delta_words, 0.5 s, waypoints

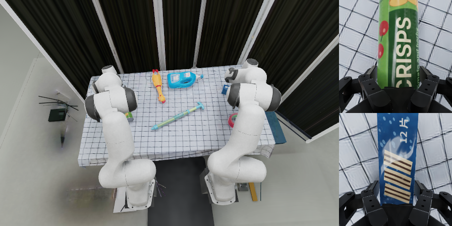R 495 1157 790, 0 100 -1, -31 -1 -95, 61. L -375 1156 678, 13 94 -32, -92 -1 -39, 73. Camera 1187, -2 88 47, 100 2 0

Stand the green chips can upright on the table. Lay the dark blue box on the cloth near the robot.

R up 1 near 1 tipaway 0 close 61 L right 0 tipaway 0 close 45
